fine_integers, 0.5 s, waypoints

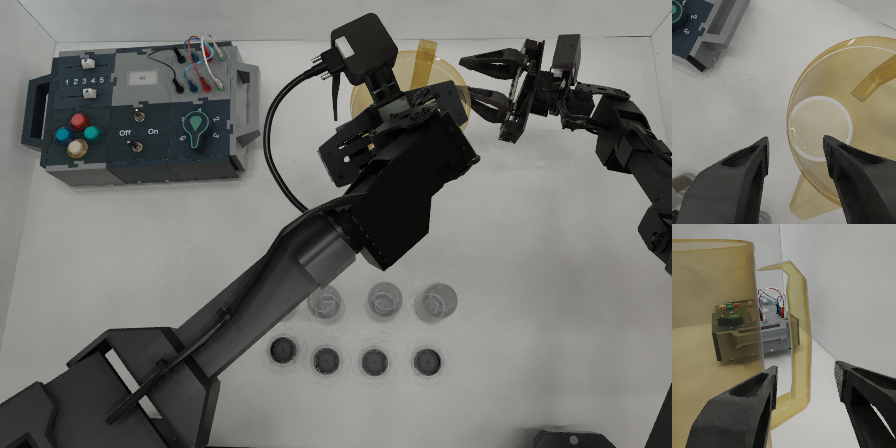R 566 -151 169, 28 96 0, 96 -28 -1, 38. L 426 -13 285, 45 24 -86, 47 -88 0, 38. Camera 165 -3 835, 26 5 -96, 2 -100 -4
56639,-15149,16923,-14155,-10493,-14042,3825,42599,-1314,28493,-28270,-7104,-7742,3841

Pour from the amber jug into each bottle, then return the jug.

56705,-14832,17769,-14009,-10640,-14160,3802,42585,-1329,28520,-28279,-7125,-7741,3754
